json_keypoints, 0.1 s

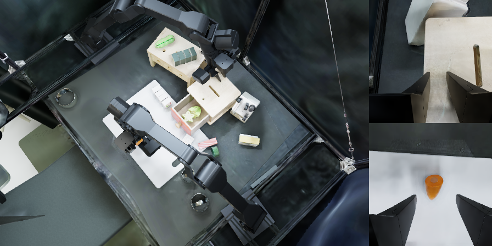R -121 9 83, -15 10 -98, -5 99 11, 52. L 259 -27 124, 6 -51 -86, -100 -3 -5, 21. Camera -137 -273 1061, 18 20 -96, 76 -65 0
{"right": {"points": [-103.2, -3.8, 201.4, -119.1, -27.1, 79.4, -122.8, 44.2, 87.4]}, "left": {"points": [252.3, 34.5, 226.7, 239.0, -27.7, 122.9, 279.7, -26.5, 125.0]}}

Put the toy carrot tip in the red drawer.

{"right": {"points": [-105.0, -4.1, 200.9, -121.1, -27.7, 78.8, -124.8, 44.3, 86.9]}, "left": {"points": [252.3, 32.5, 222.7, 237.5, -27.8, 117.9, 279.4, -26.7, 119.7]}}
